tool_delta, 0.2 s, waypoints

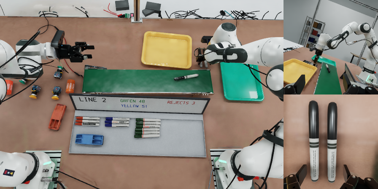R 448 1075 617, 1 100 -1, 100 -1 0, 75. L -232 832 537, 100 0 1, 1 -35 -94, 76. Camera 1092, 3 94 34, 100 -3 0

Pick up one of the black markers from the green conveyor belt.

R498496502501500501460 L501500500499500500501
